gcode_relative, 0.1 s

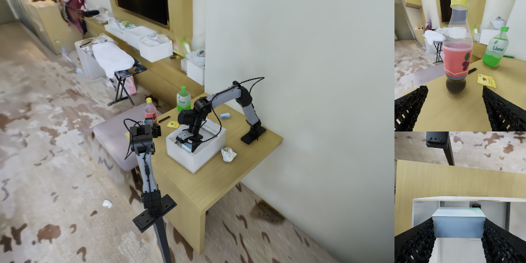R 109 77 143, -3 39 -92, 100 7 -1, 64. L 428 116 120, 77 -62 -15, -63 -78 0, 93. Camera -546 628 1040, 54 -51 -67, -68 -73 0

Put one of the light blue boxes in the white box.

T1 G91 G1 X-0.6 Y0.9 Z-6.0 A0.0 B0.0 C0.0 S61.4
T2 G91 G1 X7.1 Y-6.0 Z-0.9 A0.1 B-1.0 C-0.5 S94.0
